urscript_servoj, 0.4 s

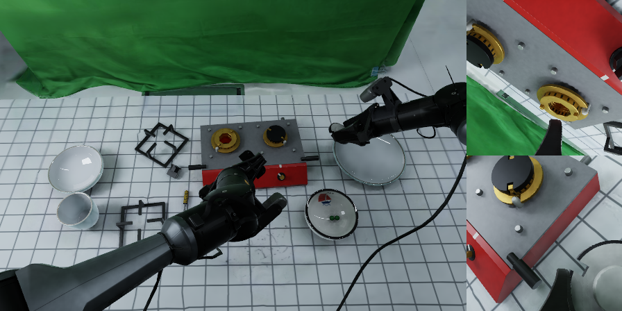R joints -11 129 -99 45 62 -73, 488 -237 92, 23 66 -72, 72 -61 -33, 58. L joints -52 107 -75 47 46 58, 355 24 119, 63 3 -78, -53 75 -40, 75. Camera 89 18 676, 49 1 -87, 1 -100 0
servoj([-0.1941, 2.2546, -1.7351, 0.7825, 1.0827, -1.2725]) # right
rq_move(105) # right
servoj([-0.9034, 1.8616, -1.3091, 0.8178, 0.8075, 1.0136]) # left
rq_move(62) # left

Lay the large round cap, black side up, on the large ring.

servoj([-0.1437, 2.1784, -1.6508, 1.0024, 1.0378, -0.7309]) # right
rq_move(210) # right
servoj([-0.7665, 1.8527, -1.4860, 0.4346, 0.8164, 0.8259]) # left
